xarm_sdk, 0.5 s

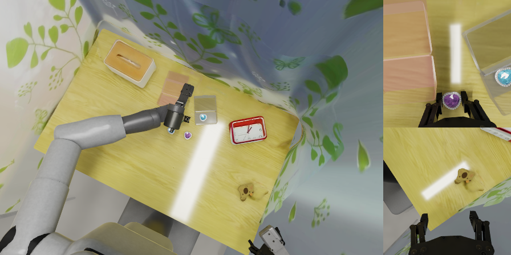R 207 -325 241, 22 38 -90, 86 -50 0, 72. L 490 106 14, 21 2 -98, 10 -99 0, 33. Camera 308 -30 1096, 14 7 -99, 43 -90 0
right.set_servo_cartesian([207.4, -324.8, 241.2, 179.9, -26.1, 59.9])
right.set_gripper_position(850)
left.set_servo_cartesian([489.7, 106.4, 14.4, 179.9, -12.4, 5.9])
left.set_gripper_position(386)

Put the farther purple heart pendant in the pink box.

right.set_servo_cartesian([207.5, -324.8, 241.3, 179.9, -26.1, 59.9])
left.set_servo_cartesian([486.4, 105.6, 61.4, 180.0, -12.3, 6.0])
left.set_gripper_position(300)
